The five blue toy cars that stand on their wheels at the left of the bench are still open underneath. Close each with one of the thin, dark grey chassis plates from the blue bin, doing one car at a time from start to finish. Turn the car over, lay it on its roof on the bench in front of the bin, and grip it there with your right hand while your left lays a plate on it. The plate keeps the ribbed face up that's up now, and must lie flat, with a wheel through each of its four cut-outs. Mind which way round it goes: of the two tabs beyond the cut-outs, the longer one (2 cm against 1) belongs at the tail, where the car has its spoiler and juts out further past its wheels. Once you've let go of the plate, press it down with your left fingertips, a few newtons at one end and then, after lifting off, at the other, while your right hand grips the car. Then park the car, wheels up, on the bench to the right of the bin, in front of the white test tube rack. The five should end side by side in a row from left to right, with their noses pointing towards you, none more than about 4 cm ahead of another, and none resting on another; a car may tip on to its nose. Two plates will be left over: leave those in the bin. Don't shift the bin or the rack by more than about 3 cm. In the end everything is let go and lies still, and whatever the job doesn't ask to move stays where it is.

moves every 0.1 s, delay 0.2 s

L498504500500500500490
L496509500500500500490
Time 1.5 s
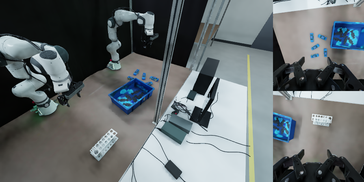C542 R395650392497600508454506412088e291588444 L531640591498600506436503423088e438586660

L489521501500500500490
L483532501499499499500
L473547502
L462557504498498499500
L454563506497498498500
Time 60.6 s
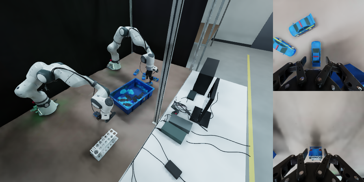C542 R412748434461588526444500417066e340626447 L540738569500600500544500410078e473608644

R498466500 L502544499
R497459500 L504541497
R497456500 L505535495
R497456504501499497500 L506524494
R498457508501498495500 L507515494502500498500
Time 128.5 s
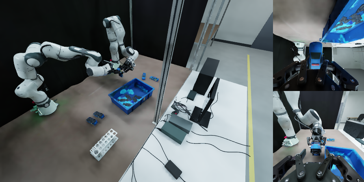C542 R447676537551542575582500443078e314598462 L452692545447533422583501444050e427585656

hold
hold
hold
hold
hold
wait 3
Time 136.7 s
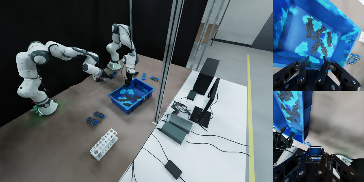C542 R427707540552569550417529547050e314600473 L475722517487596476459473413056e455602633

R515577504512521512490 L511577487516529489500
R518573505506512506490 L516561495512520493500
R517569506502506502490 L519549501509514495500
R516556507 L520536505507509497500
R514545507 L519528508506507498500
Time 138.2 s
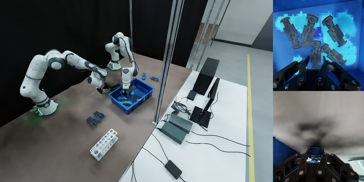C542 R427747540552572546434499575050e329619485 L475751510500600500424501435056e457624611

R501502501 L499494501
L498496502
R500498499 L497497503
R499497499 L498497504
R499498499 L499497504
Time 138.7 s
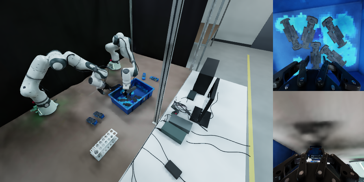C542 R428749541552572546434500575050e330621486 L476751509501600500424500435056e457625611

R499498499 L499497504
R499498499 L500498504
R499498499 L499498504
R499498499 L499499504
R499498499 L499499503
R499498499
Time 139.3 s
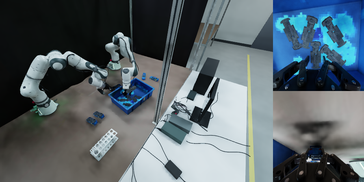C542 R428749541552572546434500575050e330621486 L475751509500600500424500435056e457624611

R499498499
R499498499
R498498499 L500501498
R498499499 L500501498
R498499499 L500501498
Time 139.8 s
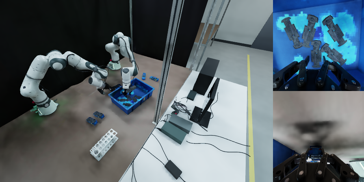C542 R428749541552572546434500575050e330621486 L475750510501600501424501435056e457623612

R498500499 L500501498
R498500499 L500501498
R498501499 L500501498
L500501498
L500501498
hold
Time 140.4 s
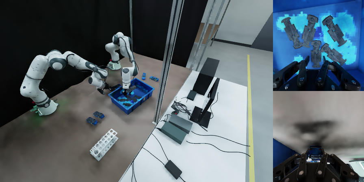C542 R428749541552572546434500575050e330620486 L475750510501600500424501435056e457623612

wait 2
R500501501
R500504501
R500506501
R500507501
R501509501
R501510501
R502513502
R503515501
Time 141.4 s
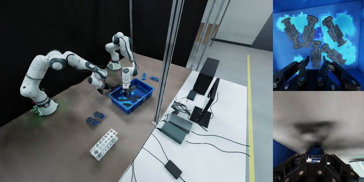C542 R427749540552572546434500575050e330620486 L475750510501600500424501435056e457623612

R503515501
R504517502
R504517502
R500500500500500500490
hold
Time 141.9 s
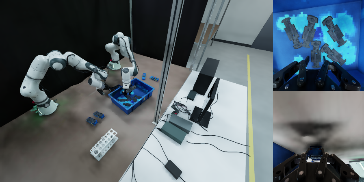C542 R427751540552572546434499576050e331621486 L475750510501600500424501435056e457623612

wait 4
L501500498
L502500498
L502502497
L502504497
L501508498
L501510499
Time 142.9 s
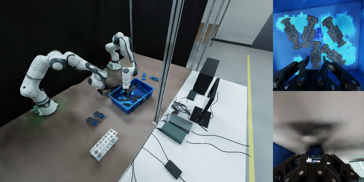C542 R427751540552572546435499576050e331621486 L475750509500600500424500435056e457624611

L501511499
L501510499
L501508499
L501505499
L502503499
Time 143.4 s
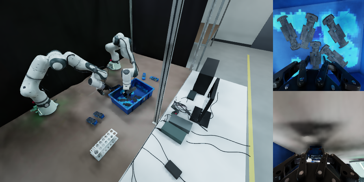C542 R427751540552572546435499576050e331621486 L475754509499600500424499435056e458626611

L502503499
L502503499
L501503499
L501503499500500499460
L501503499500500499460
L501503499500500499460
L499504502501500500460
